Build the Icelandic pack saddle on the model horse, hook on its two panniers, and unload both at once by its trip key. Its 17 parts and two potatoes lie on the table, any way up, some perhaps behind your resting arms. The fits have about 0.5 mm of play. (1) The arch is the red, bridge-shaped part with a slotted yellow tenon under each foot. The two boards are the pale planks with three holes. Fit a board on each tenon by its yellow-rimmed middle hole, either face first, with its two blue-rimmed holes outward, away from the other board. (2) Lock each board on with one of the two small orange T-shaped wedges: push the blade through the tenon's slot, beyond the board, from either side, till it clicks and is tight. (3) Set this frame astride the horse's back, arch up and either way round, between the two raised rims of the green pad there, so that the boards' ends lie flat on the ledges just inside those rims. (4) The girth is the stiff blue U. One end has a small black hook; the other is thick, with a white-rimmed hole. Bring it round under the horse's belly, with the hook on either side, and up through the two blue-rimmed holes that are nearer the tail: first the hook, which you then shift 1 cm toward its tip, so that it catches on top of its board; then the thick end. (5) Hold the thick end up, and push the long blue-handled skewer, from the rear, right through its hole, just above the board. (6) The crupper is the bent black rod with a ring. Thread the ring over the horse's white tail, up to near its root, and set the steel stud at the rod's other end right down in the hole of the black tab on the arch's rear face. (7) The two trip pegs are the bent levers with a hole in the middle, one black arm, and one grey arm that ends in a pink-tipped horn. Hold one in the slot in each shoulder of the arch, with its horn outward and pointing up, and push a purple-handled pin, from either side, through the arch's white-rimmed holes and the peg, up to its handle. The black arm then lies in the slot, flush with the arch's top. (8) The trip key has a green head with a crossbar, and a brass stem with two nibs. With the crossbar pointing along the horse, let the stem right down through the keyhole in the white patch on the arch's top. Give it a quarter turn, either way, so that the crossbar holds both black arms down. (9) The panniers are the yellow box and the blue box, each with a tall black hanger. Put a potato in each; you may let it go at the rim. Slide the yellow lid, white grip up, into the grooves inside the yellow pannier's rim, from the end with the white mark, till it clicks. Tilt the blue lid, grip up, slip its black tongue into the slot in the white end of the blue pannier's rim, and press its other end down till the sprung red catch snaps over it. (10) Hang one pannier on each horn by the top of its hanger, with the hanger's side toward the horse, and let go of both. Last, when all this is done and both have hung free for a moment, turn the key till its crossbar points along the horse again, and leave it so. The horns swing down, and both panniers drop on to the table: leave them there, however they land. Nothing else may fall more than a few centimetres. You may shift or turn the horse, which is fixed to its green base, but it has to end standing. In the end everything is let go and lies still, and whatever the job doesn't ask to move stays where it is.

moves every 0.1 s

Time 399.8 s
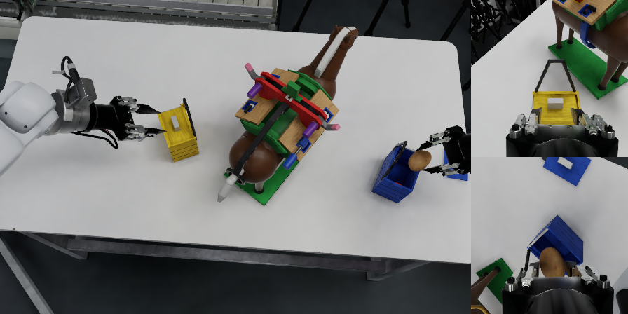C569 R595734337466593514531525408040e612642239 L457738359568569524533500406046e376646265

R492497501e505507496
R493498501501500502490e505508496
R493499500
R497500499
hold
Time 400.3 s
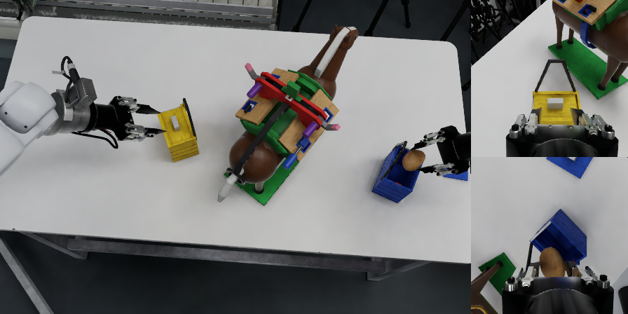C569 R592734337464592514531526409040e613644239 L457738359568569524533500406046e376646265

hold
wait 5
R500507500
R500512500
R500515498
R500510498
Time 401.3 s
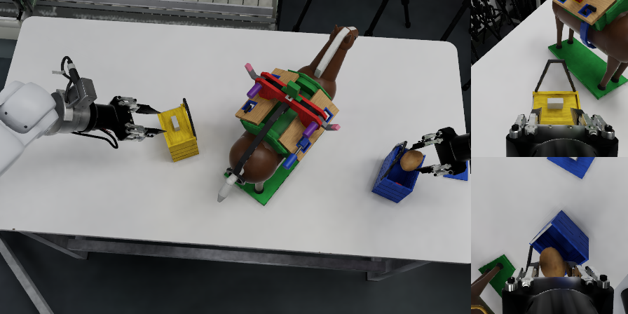C569 R592736338464592515531527409040e614645239 L457738359568569524533500406046e376646265

R500509498e503508500
R500509499e503509500
R500510498
R500509499
R500509499
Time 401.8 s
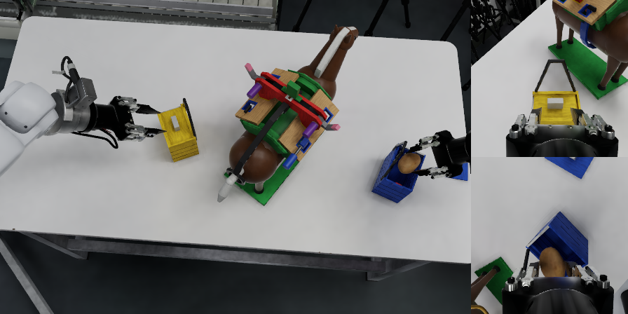C569 R592740338464592515531527409040e614647239 L457738359568569524533500406046e376646265

R500508499
R500505499500500500514
R500503498500500500514
R500502498499500500513
R501502499
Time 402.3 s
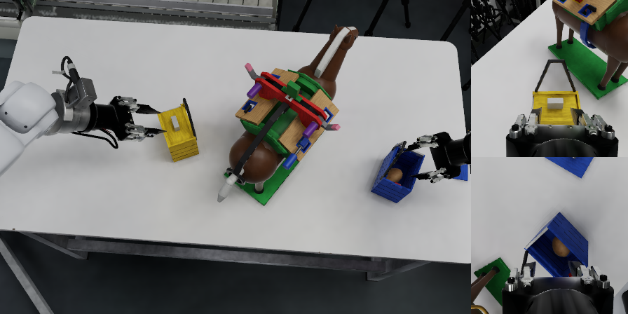C569 R592741338464592516530527409053e614648239 L457738359568569524533500406046e376646265

R501502499
R501502498
R501502499
R500501499
hold
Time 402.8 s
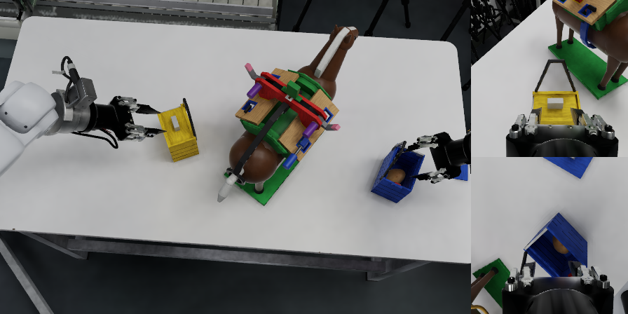C569 R592742338464592515531527409053e614648239 L457738359568569524533500406046e376646265

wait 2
R503490499
R506480498
R508473500
R507472500
R511482501502505503500
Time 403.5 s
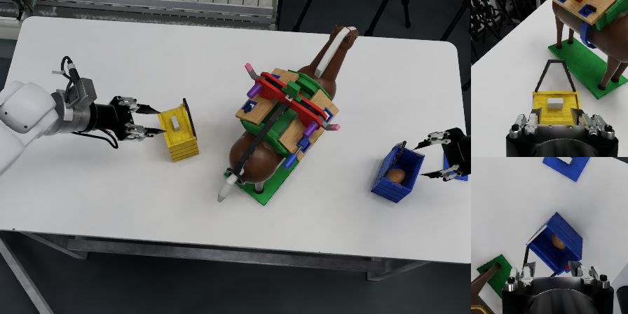C569 R595732336464592515530526408053e615646236 L457738359568569524533500406046e376646265

R515493503503510505500
R518505502502515506476
R515507503502517507476
R513509502503517508483
R512510502503517508500
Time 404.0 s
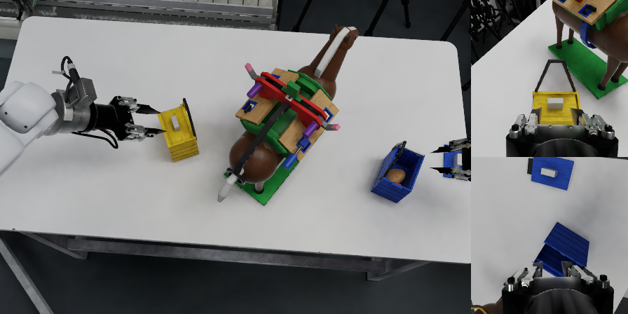C569 R603735338460586530500533406030e620652227 L457738359568569524533500406046e376646265

R510510501502517507500
R509508502502517507500
R508508502503516508500
R508509501503516508500
R508509501502517507500
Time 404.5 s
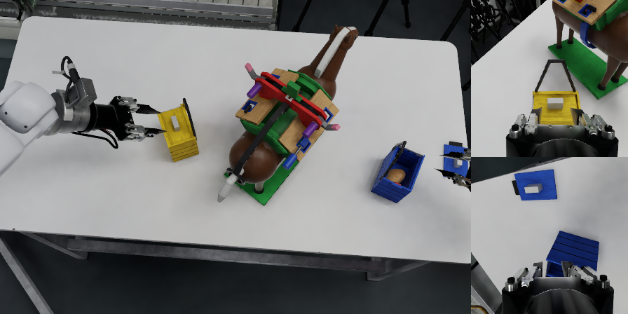C569 R609740338461579547466534413029e624659217 L457738359568569524533500406046e376646265

R507508502502517507500
R506508502503516508500
R507509501503517508500
R508509501502517507500
R506509501502516507500
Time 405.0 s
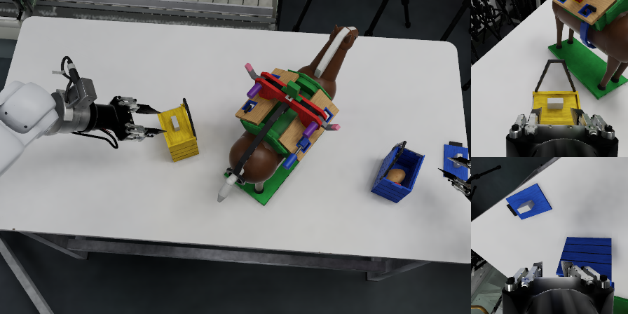C569 R614744340468572562436532430029e625667207 L457738359568569524533500406046e376646265

R506508502503516508500
R507510500502517508500
R508511499502517507500
R507510501502516507500
R507512500502516508500
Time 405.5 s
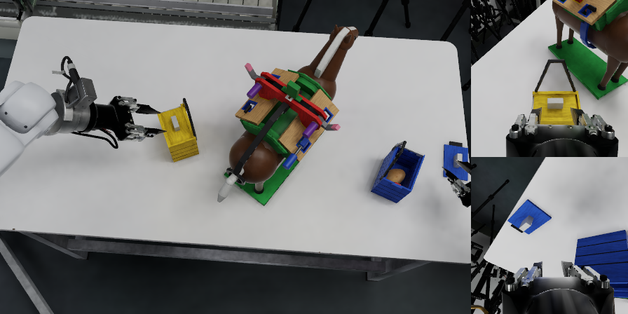C569 R619749341480565573414524455029e625672200 L457738359568569524533500406046e376646265

R508511500502517507500
R509513499502517507500
R507511500502516507500
R509512500502517507500
R510513500502517507500
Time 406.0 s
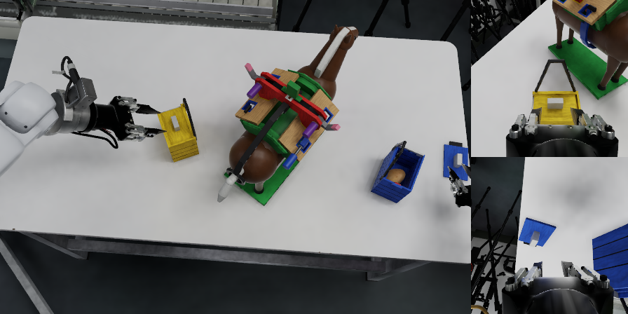C569 R625754341497560580402513487029e625673198 L457738359568569524533500406046e376646265

R510514500501515507500
R509512501501513506500
R507509501501510504500
R505508499501507503500
R505507500501506502500
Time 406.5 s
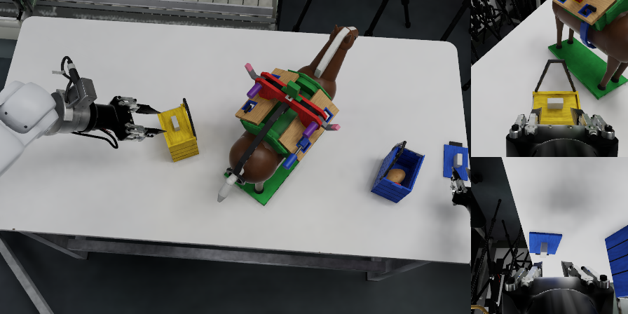C569 R629759341508558581400504507029e625671202 L457738359568569524533500406046e376646265

R506507500500505502500
R505506500500504502500
R508505500500505502500
R507506500500506501500
R505503501501504501500
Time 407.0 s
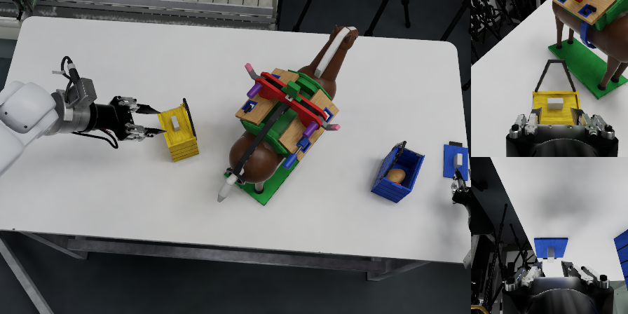C569 R632761342513557581401500516029e625668206 L457738359568569524533500406046e376646265

R501503499
R501502499
hold
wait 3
R502505507
R503510513
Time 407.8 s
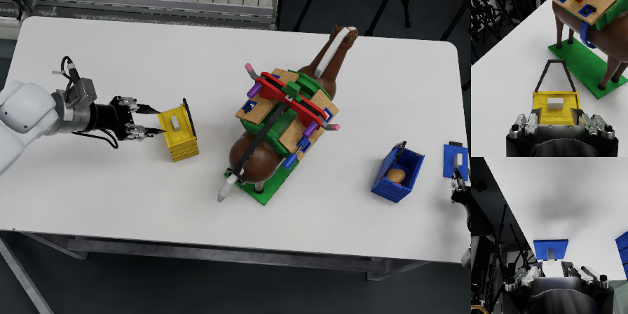C569 R632763344513557581401499516029e625667210 L457738359568569524533500406046e376646265

R503510513
R503507505
R503506504
R502506506
R501505507
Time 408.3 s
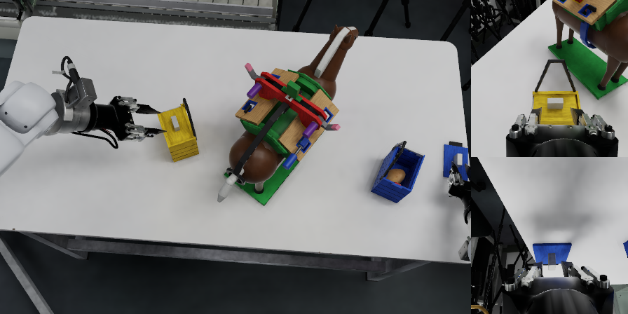C569 R633766347513557581401500516029e624663219 L457738359568569524533500406046e376646265

R502503507
R502502506
R501502506
R501503506
R501502505
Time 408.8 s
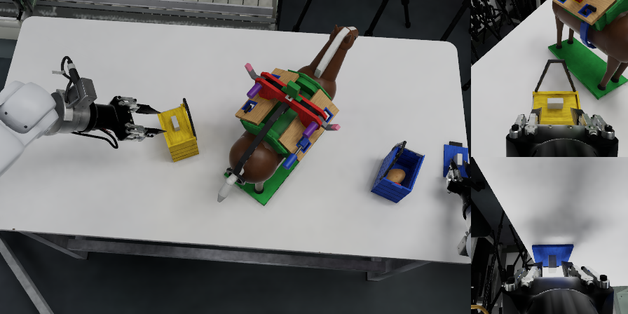C569 R633768350513558581401500516029e623663224 L457738359568569524533500406046e376646265

R501501502500500499470
R500500501500500499470
R499499501500500500482
R499499500500500500489
R499499500500500500489
R499500500500500500489
R500500501
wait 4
R501490500
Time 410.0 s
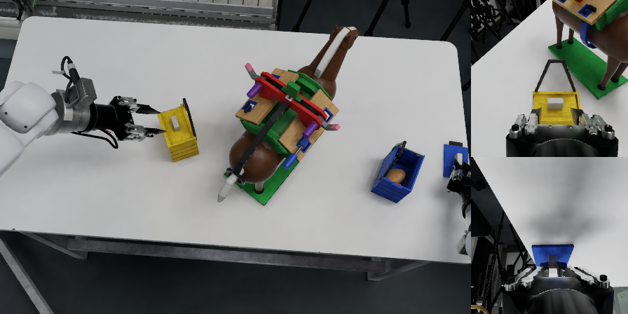C569 R634768350513558581401501516012e623663224 L457738359568569524533500406046e376646265

R500479500
R500473501
R498474501
R492472496499502501490
R485470492498504502490
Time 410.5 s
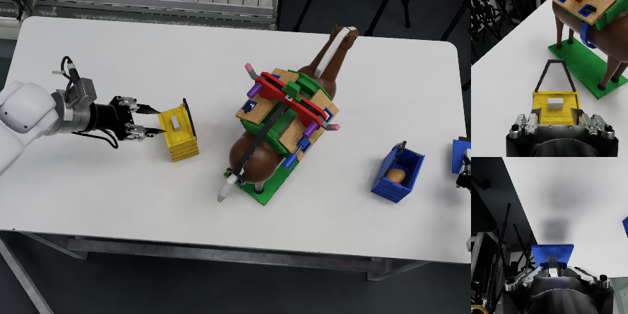C569 R633756349516560579402501519012e624664214 L457738359568569524533500406046e376646265

R475467490497504502490
R470467488496505502490
R466469488496504501490
R465472488496504501490
R466476488495504501490
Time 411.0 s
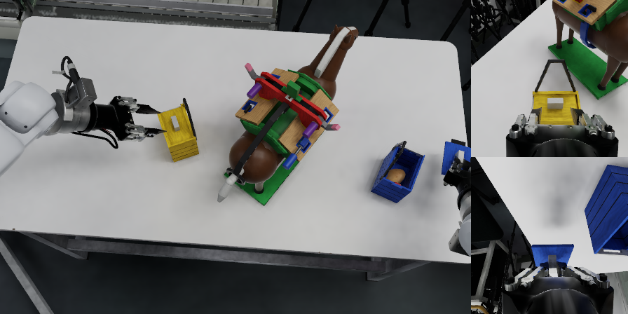C569 R620742342523567571404501529012e625667206 L457738359568569524533500406046e376646265

R465478489495503500490
R465479491496502498490
R464481491496502498490
R475488495497501499490
R474491496498502498490
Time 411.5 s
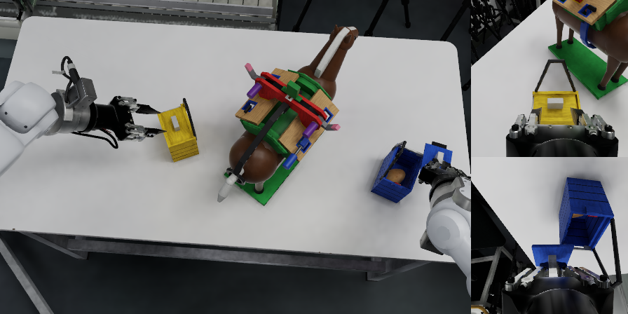C569 R606735337528572564406505535012e624660212 L457738359568569524533500406046e376646265

R473493494498504497490
R469493495498502497490
R476501495499502498490
R480505497500502498490
R483507496499502498490e490483521
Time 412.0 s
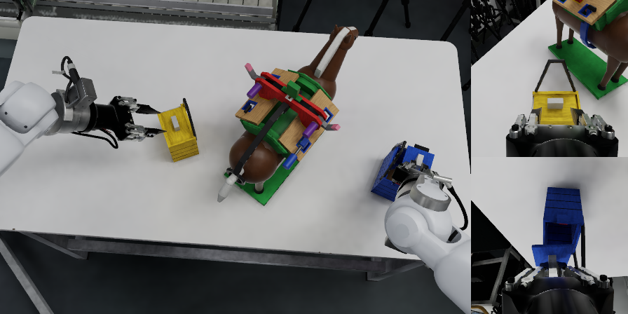C569 R594734336535572560409510541012e621651223 L457738359568569524533500406046e376646265

R488504498e492487515
R496506498
R500508499
R499510499
R499509500
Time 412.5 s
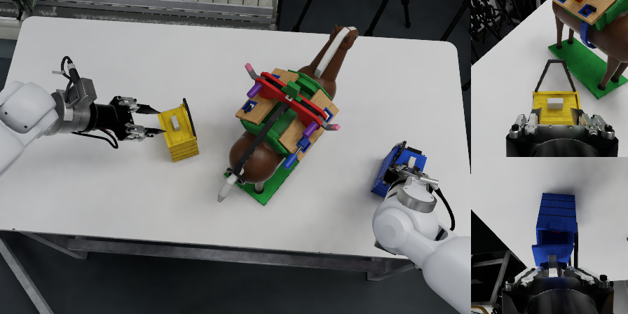C569 R592737336535572560409511541012e619648227 L457738359568569524533500406046e376646265

R501508500
R501508500
R501506500
R500503500
hold
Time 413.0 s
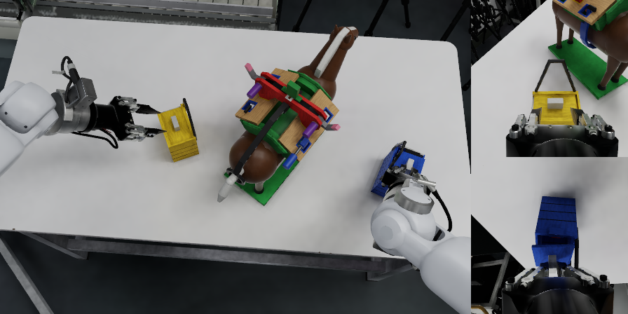C569 R592739336535572560409511541012e619649229 L457738359568569524533500406046e376646265

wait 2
R500502500
R500505500
R499506499
R499506499
R499503500
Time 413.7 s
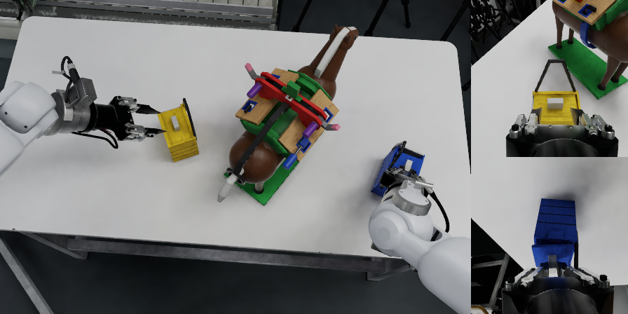C569 R591741335535572560409511541012e618649230 L457738359568569524533500406046e376646265

hold
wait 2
R499501500
R498501501
R498501501
R498501501
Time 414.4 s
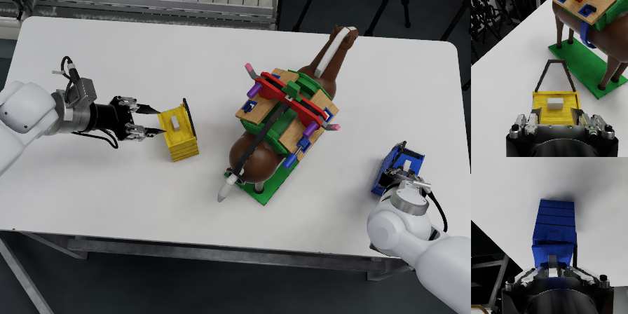C569 R591742336536572560409511541012e618649230 L457738359568569524533500406046e376646265

R498502501500501501490
R499503501501501503490
R500501501502501504490
R501500501502501504490
R501499502502501503490
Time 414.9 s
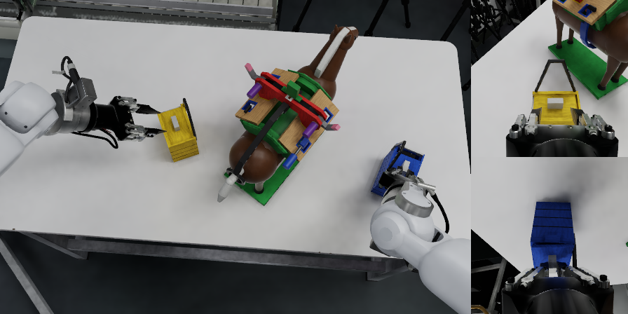C569 R591743336533572561409506542012e619650229 L457738359568569524533500406046e376646265

R501499502502501503490
R501498502502501504490
R502498502502501504490
R502498502
R501499502
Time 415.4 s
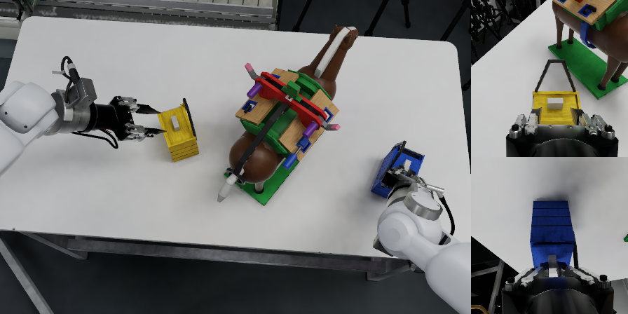C569 R591743336530573562410500543012e620652226 L457738359568569524533500406046e376646265

R501499503
R501500503
R501501502
R501501502
R501502502
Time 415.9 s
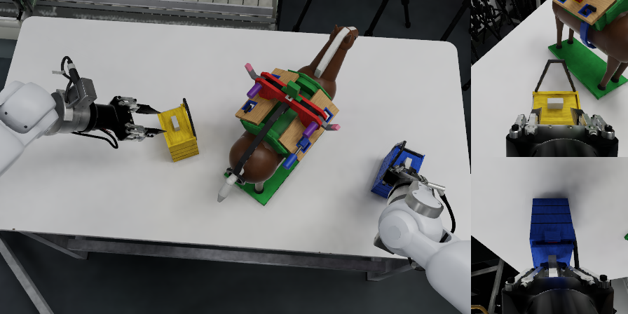C569 R592743338530572562410500543012e620652227 L457738359568569524533500406046e376646265

R501502502
R501502502
R501502502
R501502502501500500490
R501501502
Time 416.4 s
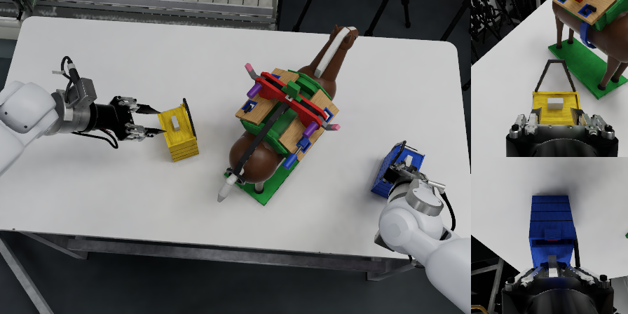C569 R593744339530571563410500543012e620652228 L457738359568569524533500406046e376646265

hold
hold
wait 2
R500502500502500499490
R501502500504500498490
R499503498503500498490
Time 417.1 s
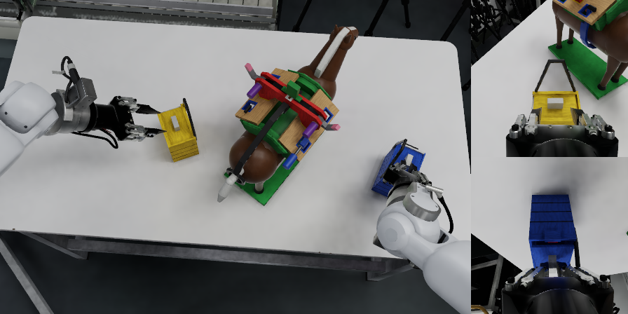C569 R593744340531568566410500543012e620652228 L457738359568569524533500406046e376646265

R499503497503500498490
R499503498504500498490
R499504497503500498490
R499503497503500498490
R499503498503500498490
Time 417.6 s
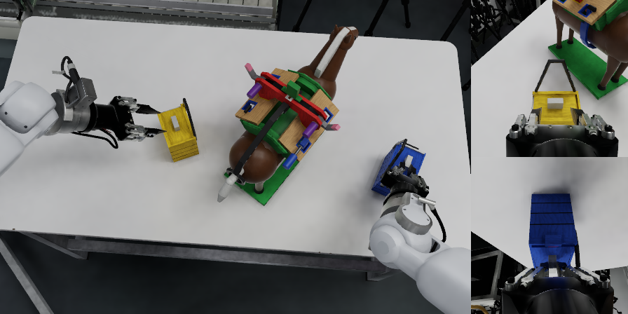C569 R593745340534562570410500544012e620653229 L457738359568569524533500406046e376646265

R499504498503500498490
R499504497504500498490
R499505497503500498490
R499506497503500498490
R499504498
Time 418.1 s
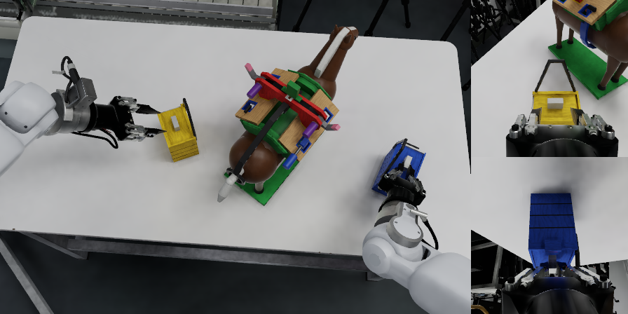C569 R593745340536556575410500544012e619654231 L457738359568569524533500406046e376646265

R499504496
R499504496
R499504496
R499504496
R499504496
R499504497
R499504497
R499504497
R499504497
R499503498
R499503498
R499504497
R499504497
R499503498
R499503498
R499500498
R499497498
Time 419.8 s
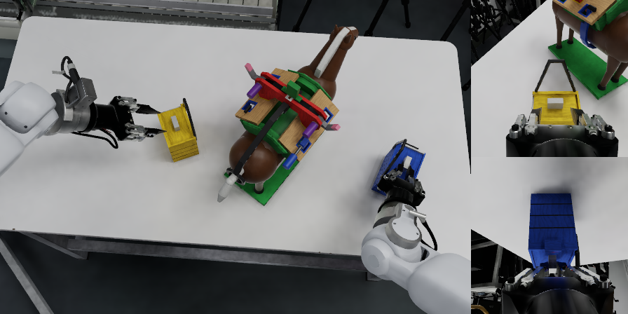C569 R593745339536556574410501544012e619654231 L457738359568569524533500406046e376646265

R500493498
R501490500
R501490502
R500491504
R500492505
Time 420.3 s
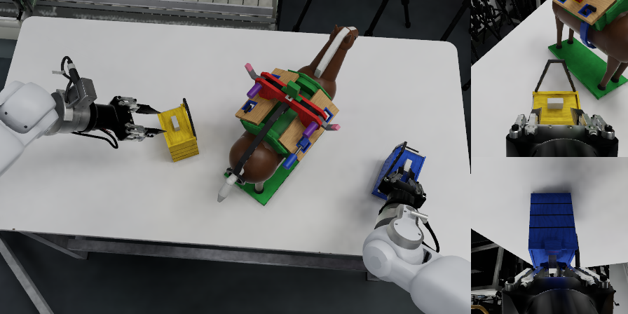C569 R593745338536558573410501544012e620654229 L457738359568569524533500406046e376646265

R500492505
R500492505
R500494505
R500496503
R501498502
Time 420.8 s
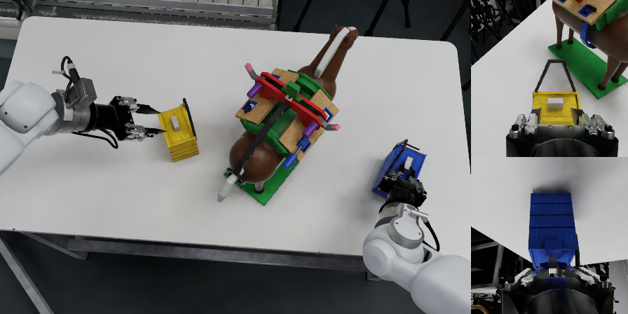C569 R593743338536557574410501544012e620654229 L457738359568569524533500406046e376646265

R500498501
hold
hold
hold
hold
R500490500 L498491506501492502483
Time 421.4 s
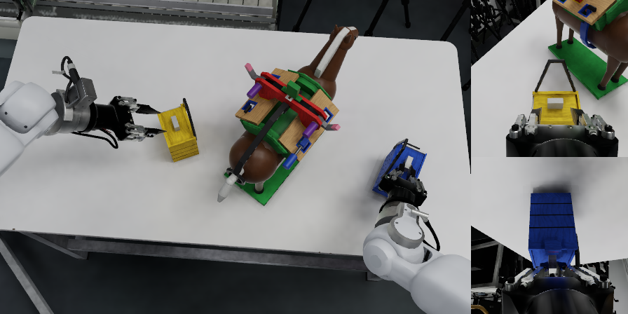C569 R593742339537556574410501544012e620653229 L456738360567570526536500407044e375646264

R500480500 L496482512502485503483
R490473499500502500490 L498476510502484502488
R480472498499504499490 L499479508501485501500
R479479499499502499490 L500485504501490500500
R478481497499503499490 L500488503500491500500
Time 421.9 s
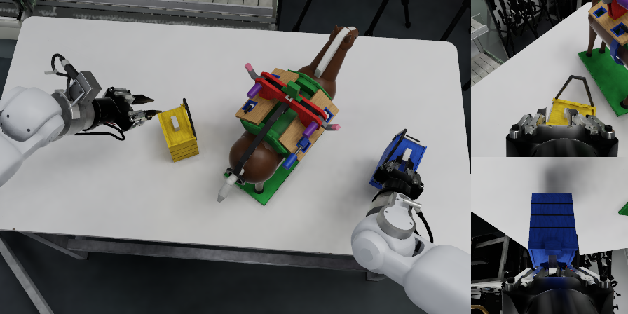C569 R587731338542557571413503549012e617648233 L455730365555571543559504419030e373642259

R477481493497506499490 L498488505500488500500
R472479496498504498490 L500487505500490499500
R475480493498506498490e472469528 L500489503499490499500e503489497
R474482488497507498490e464463530 L498490504499488499500e505486497
R477481491498505497490 L500492501499491500500
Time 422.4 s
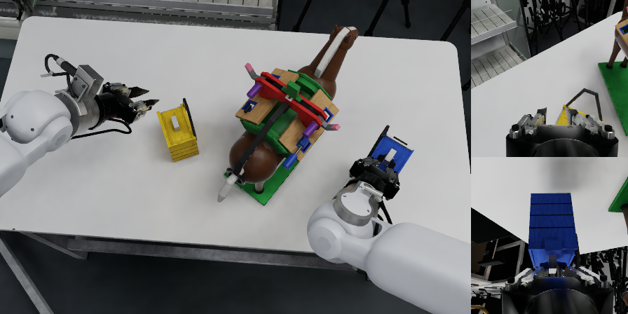C569 R575721334551559562420507559012e604634246 L454724368546571553574502433030e373638258

R479485487498506497490 L499495500499489499500
R478485483498508497490e461469520 L499494501498486498500
R476487482499505499490e463466512 L501495498498486497500e506488499
R480487483502502500490 L501496498498486497500e508487500
R486499497503497502490 L501503494497485497500
